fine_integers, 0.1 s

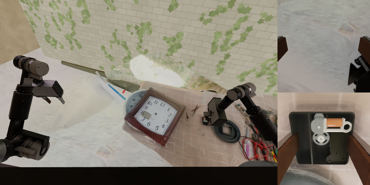R 496 -457 15, 0 -1 -100, 99 -14 0, 45. L 554 471 152, -1 2 -100, -3 -100 -2, 74. Base. Camera 135 -6 807, 60 -1 -80, 0 -100 1
49644,-45674,1465,23646,20586,-11,4540,55358,47081,15193,-31210,452,140,7400,0,0,0

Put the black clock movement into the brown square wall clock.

49512,-45637,3847,23663,20596,-84,3919,55355,47071,15190,-31209,456,140,7400,0,0,2
